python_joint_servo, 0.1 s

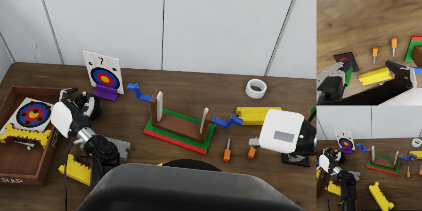R joints -94 -80 118 -30 -32 -4 -8, 357 -247 176, 22 -8 -97, 36 93 0, 61, tips -5 99 187, -5 179 181, -14 122 115, -33 124 111, -52 128 109. L joints -17 -13 19 18 34 17 39, 576 281 116, 98 -20 -9, 22 92 32, 34, tips 10 116 181, 8 168 177, 17 123 114, 36 124 110, 55 128 108. Camera -3 21 815, 61 2 -79, 4 -100 0
right.servo_j([-1.644, -1.402, 2.058, -0.522, -0.557, -0.077, -0.138])
right.gripper.move(0.061)
right.move_thumb(-0.005, 0.099, 0.187)
right.move_index(-0.005, 0.179, 0.181)
right.move_middle(-0.014, 0.122, 0.115)
right.move_ring(-0.033, 0.124, 0.111)
right.move_little(-0.052, 0.128, 0.109)
left.servo_j([-0.292, -0.229, 0.329, 0.314, 0.598, 0.289, 0.677])
left.gripper.move(0.034)
left.move_thumb(0.010, 0.116, 0.181)
left.move_index(0.008, 0.168, 0.177)
left.move_middle(0.017, 0.123, 0.114)
left.move_ring(0.036, 0.124, 0.110)
left.move_little(0.055, 0.128, 0.108)

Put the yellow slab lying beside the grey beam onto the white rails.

right.gripper.move(0.068)
right.move_thumb(-0.005, 0.100, 0.187)
left.servo_j([-0.193, -0.118, 0.239, 0.211, 0.653, 0.287, 0.497])
left.gripper.move(0.040)
